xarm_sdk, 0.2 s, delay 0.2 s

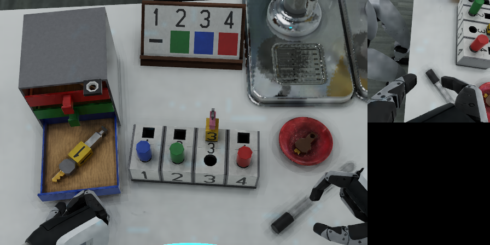R 218 -186 130, 2 69 -72, 99 6 9, 34, tips 11 108 170, 8 163 177, -1 112 105, -22 117 102, -41 128 102. L 258 208 33, 72 27 -64, 19 -96 -19, 40, tips 14 106 164, 20 168 177, 17 111 102, 38 117 97, 57 126 94. Camera -18 -4 843, 48 3 -88, 2 -100 -3
right.set_servo_cartesian([218.3, -186.1, 130.0, 172.8, -43.5, 98.4])
right.set_gripper_position(304)
right.move_thumb(11.4, 107.6, 169.8)
right.move_index(7.7, 163.0, 177.1)
right.move_middle(-1.2, 112.1, 104.5)
right.move_ring(-21.9, 117.0, 101.9)
right.move_little(-41.1, 127.6, 102.2)
left.set_servo_cartesian([257.8, 208.1, 32.8, -163.6, -48.2, -1.2])
left.set_gripper_position(353)
left.move_thumb(13.6, 106.1, 164.2)
left.move_index(19.7, 167.8, 177.3)
left.move_middle(17.0, 111.5, 101.7)
left.move_ring(37.8, 117.2, 96.8)
left.move_little(57.1, 125.6, 93.6)

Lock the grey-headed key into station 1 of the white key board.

right.set_servo_cartesian([218.3, -186.2, 130.1, 172.9, -43.6, 98.3])
right.set_gripper_position(329)
right.move_thumb(11.4, 107.9, 169.7)
right.move_index(7.6, 162.5, 177.0)
right.move_ring(-21.9, 117.0, 101.7)
right.move_little(-41.1, 127.6, 102.1)
left.set_servo_cartesian([246.3, 204.9, 43.7, -173.9, -46.8, 13.4])
left.set_gripper_position(422)
left.move_thumb(13.6, 106.5, 164.0)
left.move_index(19.7, 167.4, 177.2)
left.move_little(57.0, 125.6, 93.5)
